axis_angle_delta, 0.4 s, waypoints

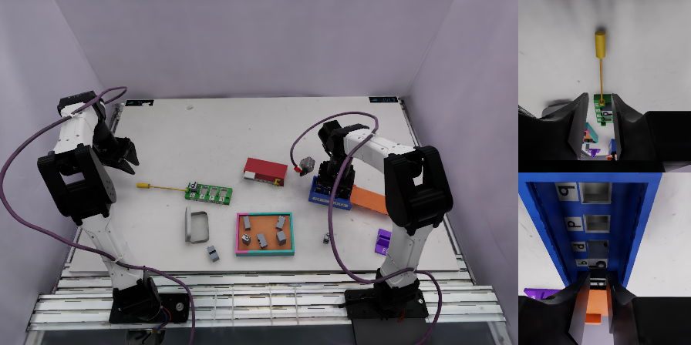R 318 -242 48, 1 -1 -100, 96 -28 1, 19. L 382 401 116, 1 0 -100, 98 -19 1, 30. Camera -172 7 881, 56 1 -83, -2 -100 -2

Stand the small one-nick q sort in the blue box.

right position: 0.2 0.0 -0.7; rotation: -0.43 0.90 0.02 0.6; gripper: 0.0
left position: 0.0 0.0 0.0; rotation: 0.30 0.71 0.63 0.1; gripper: 3.0
